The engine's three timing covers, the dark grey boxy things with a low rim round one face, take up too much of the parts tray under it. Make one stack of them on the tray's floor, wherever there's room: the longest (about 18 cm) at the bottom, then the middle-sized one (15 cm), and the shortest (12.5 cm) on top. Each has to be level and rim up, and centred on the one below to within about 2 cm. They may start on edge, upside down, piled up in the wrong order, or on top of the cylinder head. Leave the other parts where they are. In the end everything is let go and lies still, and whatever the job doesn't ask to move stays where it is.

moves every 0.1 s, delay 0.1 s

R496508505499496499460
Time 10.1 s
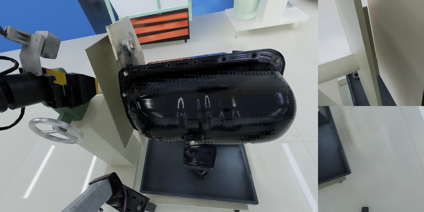C549 R609577264519589542591499459095 L441548320533555577591502460095

R492517510497492499460
R486527516496487498460
R483530519496484497473
R488521515498487496482
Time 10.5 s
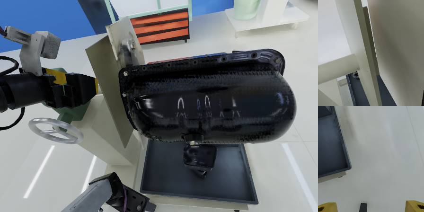C549 R605586267514591538595498469033 L441548320533555577591502460095

R489520516499487495495
R488522517500486494500
R487522515499487495500
R485524515499486495500
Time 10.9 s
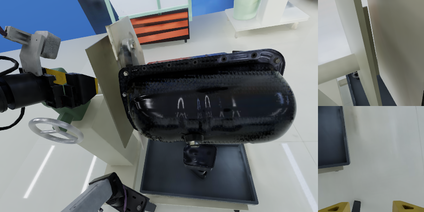C549 R601594271512592537598495480029 L441548320533555577591502460095

R485523517500485495500
R486523515500486495500
R485525515499486495500
R484528517499486495500
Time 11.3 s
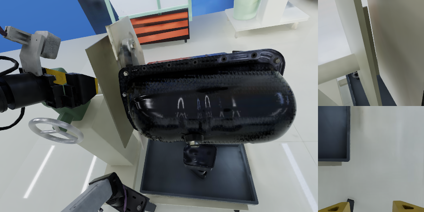C549 R596603275510593535600492495029 L441548320533555577591502460095

R485526516499487495500
R484529515498486495500
R483529515499485495500
R484527514499487495500
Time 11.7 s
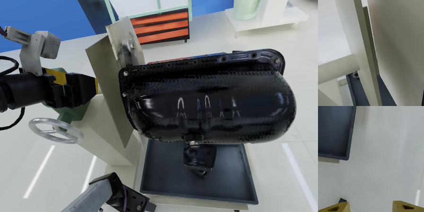C549 R590613279508594534599488509029 L441548320533555577591502460095

R483529514499486495500
R482530515500486495500
R483528513500487496500
R482530512500486495500
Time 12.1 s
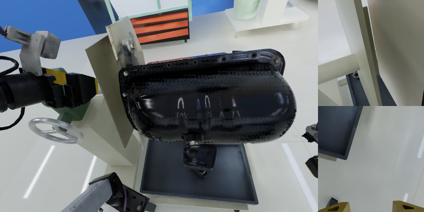C549 R584623282507595532596485523029 L441548320533555577591502460095

R481530514500486495500
R482527512500487495500
R481529511500486495500
R479530510501486495500
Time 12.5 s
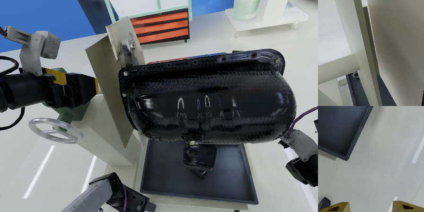C549 R577635285506595531591482537029 L441548320533555577591502460095

R481527509501487496500
R479529507501486496500
R478529507502485495500
R479525506502486496500
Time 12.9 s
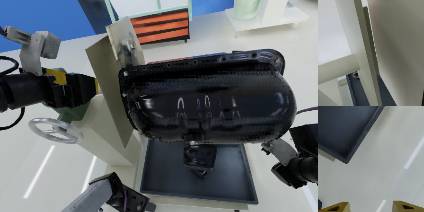C549 R571643286506595531585479548029 L441548320533555577591502460095

R476526506501485495500
R474525508502484495500
R477521506502486495500
R474522506502485495500
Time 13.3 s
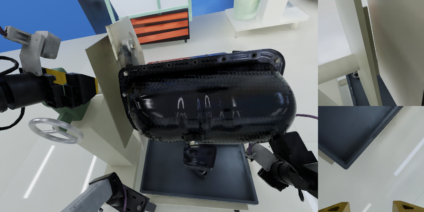C549 R563652287505595532576476561029 L441548320533555577591502460095

R472520509503484494500
R474517509502486494500
R471516510502486494500
R469513514503487493500
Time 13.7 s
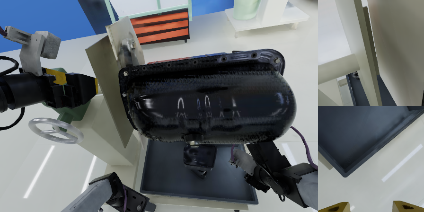C549 R554660288505594533563472573029 L441548320533555577591502460095

R470509516504488494500
R466507520505488493500
R465506521505488493500
R466506520504489493500
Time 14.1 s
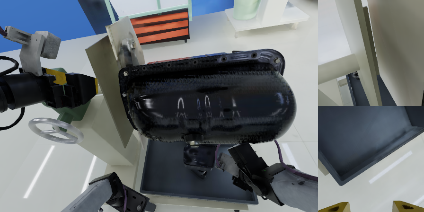C549 R543664292506593536550466579029 L441548320533555577591502460095

R464508518504489493500
R464509516504490493500
R466510514504490493500
R464512513504490493500
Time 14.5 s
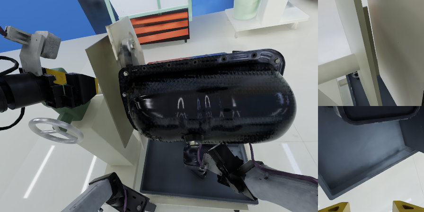C549 R533668296507592539540461583029 L441548320533555577591502460095

R463513512504490492500
R469510511504492493500
R470512509504493494500
R474513508504494494500
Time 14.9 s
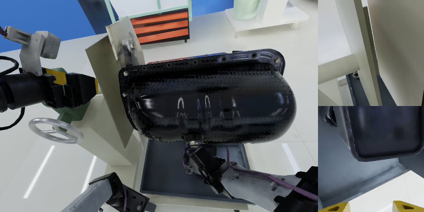C549 R521672299508590543529457585029 L441548320533555577591502460095

R477512508503495495500
R480513507503495495500
R484512506502496496500
R487511507502497496500
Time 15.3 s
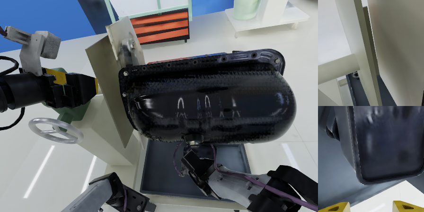C549 R514677301509588546522453585029 L441548320533555577591502460095

R489510505502497497500
R492506504501498497500
R494506503501498498500
R495507504
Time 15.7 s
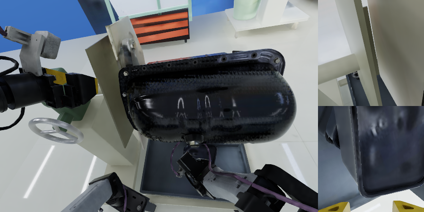C549 R512679301510588547520452585029 L441548320533555577591502460095

R496509503
R495511503
R495510504
R495507504
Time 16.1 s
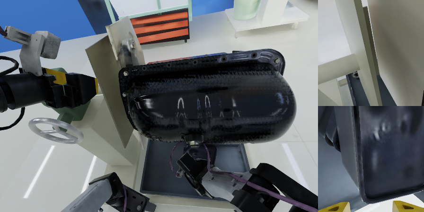C549 R511682302510588547520452585029 L441548320533555577591502460095

R495504503
R496502502
R496501502
R497501502
R497502502
R497501502
R497501502
R497502501
R497502501
R497502501
R497502501
R497502501
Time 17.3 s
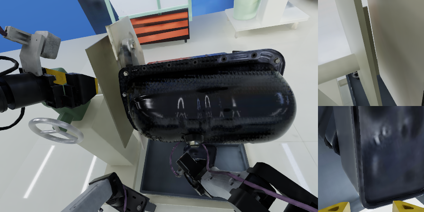C549 R511683302510587547520452585029 L441548320533555577591502460095

R498501501
hold
hold
hold
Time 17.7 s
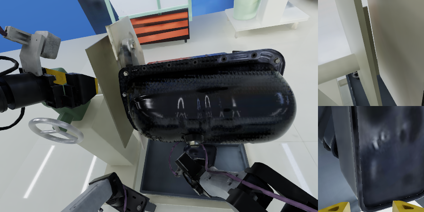C549 R510683303510587548519451585029 L441548320533555577591502460095

R501501499
R501501499
hold
R501501498
R501501498
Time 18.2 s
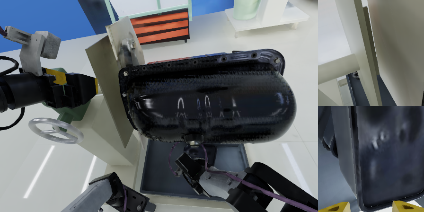C549 R510683303510587548519451585029 L441548320533555577591502460095

R501501498
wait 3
R502510501501499499500
R502519504
R503525507503499500500
R502524510504499501500
R501518513505499502500
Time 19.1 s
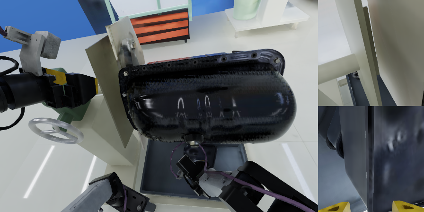C549 R511690302512587547516451586029 L441548320533555577591502460095

R499514515506500503500
R499512516507500503500
R499511516507500503500
R500510514505501502500
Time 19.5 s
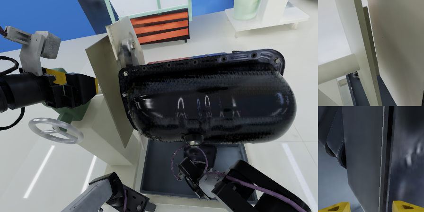C549 R511696304511586550515449585029 L441548320533555577591502460095

R500508513504501502500
R501505511503501502500
R502504509502501502500
R503503507
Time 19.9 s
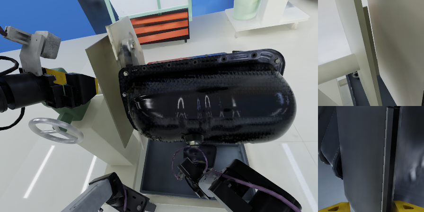C549 R510699306510584553515446583029 L441548320533555577591502460095

R503503506
R503503504
R503503503
R503503503500501501472
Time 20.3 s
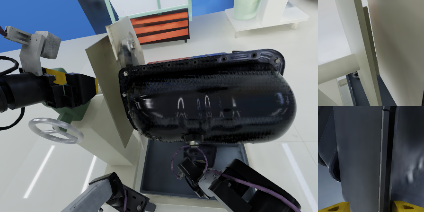C549 R510699306510584553515446583029 L441548320533555577591502460095

R504503503500501501472
R504506498498500501489
R505508494497500501495
R505509494497500501495
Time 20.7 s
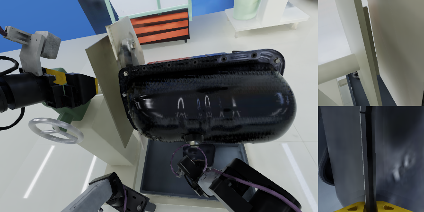C549 R510697309510582556515443581007 L441548320533555577591502460095

R505509494497500501495
R505495494497500501495
R505482494497500501495
R509465493497501501495
R512448494499502501495
R521444496503505500495
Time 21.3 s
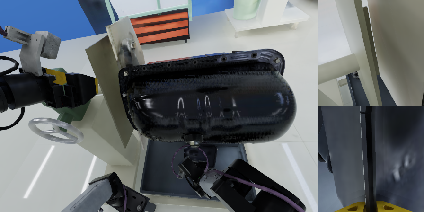C549 R513695304512586550513448585007 L441548320533555577591502460095

R526443503510509501495
R524451509513509502495
R530459509516511501495
R533462508518511501495
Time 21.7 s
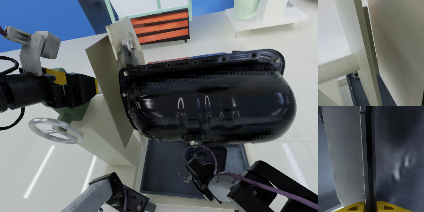C549 R522687299517585550515448584007 L441548320533555577591502460095

R530463510518511501495
R531459512520509500495
R531457516522507500495
R527457517521505500495
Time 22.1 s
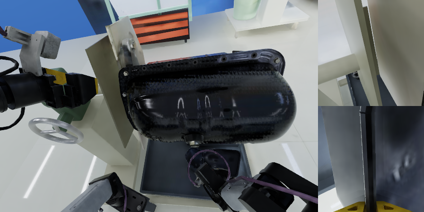C549 R534685293524582552516443581007 L441548320533555577591502460095

R530464514518502497495
R530471512516499496495
R527474510514498496495
R527481505511498497495
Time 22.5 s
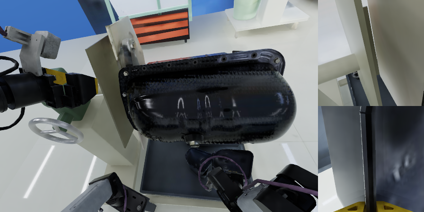C549 R545684289528579555512440579007 L441548320533555577591502460095

R524485503509498499495
R522488502509498500495
R517499503505496503495
R512511504502494505495
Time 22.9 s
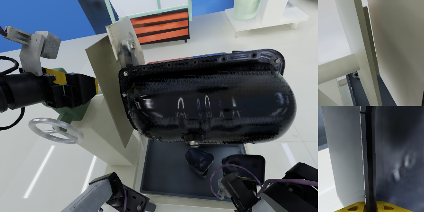C549 R555685283530579554507442581007 L441548320533555577591502460095

R506515506501494507495
R500523509499491508495
R493526514498488510495
R489520519501489510495
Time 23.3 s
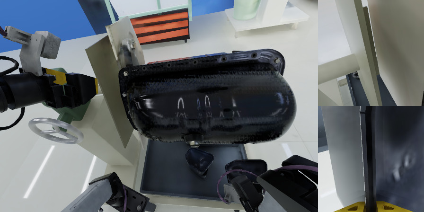C549 R558696280523585547503451587007 L441548320533555577591502460095

R485520525503488511495
R483522528504488512495
R485517527504490511495
R487519524504490510495
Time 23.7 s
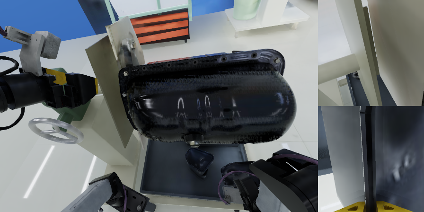C549 R556706283513589544499456590007 L441548320533555577591502460095

R488517521505490510495
R488514520505492509495
R490512518506493508495
R491507518506495507495
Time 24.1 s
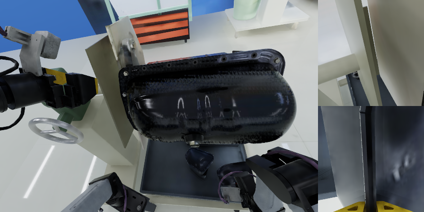C549 R555715285505591542495459591007 L441548320533555577591502460095

R491506519507496506495
R492504518507497506495
R493501516507498505495
R495500515507498505495
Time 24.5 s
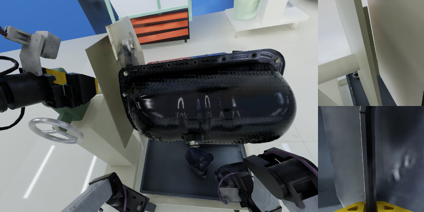C549 R554721286501591541492459591007 L441548320533555577591502460095

R495499515507499505495
R496499515507499505495
R495498515507499504495
R495496515507499504495
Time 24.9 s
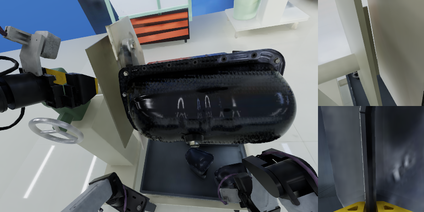C549 R554724286500591541491459591007 L441548320533555577591502460095

R495493515507500504495
R495491515507500504495
R495490515507500504495
R495490515507500504495
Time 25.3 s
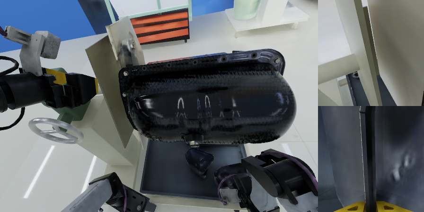C549 R554725286500591541491459591007 L441548320533555577591502460095

R496490515507500504495
R496490515507500504495
R496491513506500504495
R497492512505500503495
R497492511505500503495
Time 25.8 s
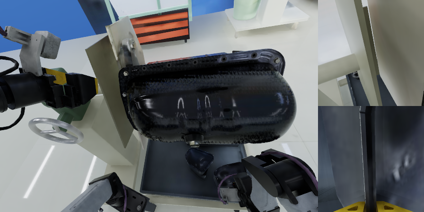C549 R553724287499590543492457590007 L441548320533555577591502460095

R497492511505500503495
R497493511505500503495
R497493511505500503495
R497492511505500503495
R497492511505500503495
R497493511505500503495
R497493510505500503495
R497493510505500503495
R497493510505500503495
R498493510505500503495
R498493510504500503495
R498494508504500502495
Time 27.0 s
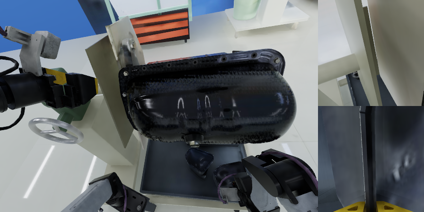C549 R553724288498590544492456590007 L441548320533555577591502460095

R498494507503500502495
R498494507503500501495
R498494507503500501495
R498494507503500501495
R497500507504500502495
R496505507506500502495
R495510507507500502495
R496512506507500501495
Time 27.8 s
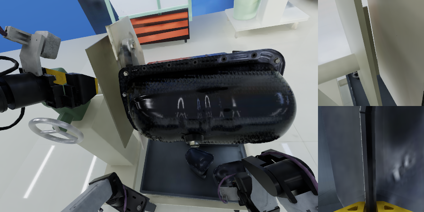C549 R553726288497589546493454588007 L441548320533555577591502460095

R496511506506500501495
R495510509507501501495
R494504510507501501495
R495503510506501501495
